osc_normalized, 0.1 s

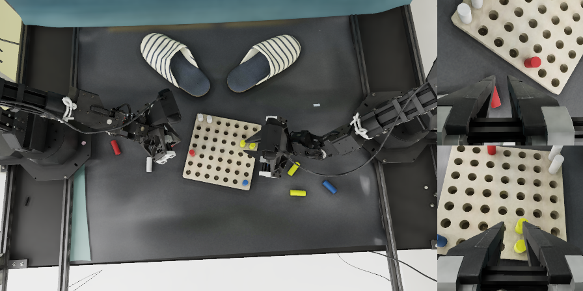R -44 -61 65, 19 75 -63, 98 -19 8, 19. L -11 131 62, 2 -53 -85, -93 -32 18, 12. Camera -219 23 875, 22 -1 -98, -5 -100 0

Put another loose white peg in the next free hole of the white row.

[-0.023, -0.002, -0.001, -0.009, 0.025, -0.033, 0.62, -0.031, 0.072, -0.001, 0.132, 0.138, 0.187, 0.42]
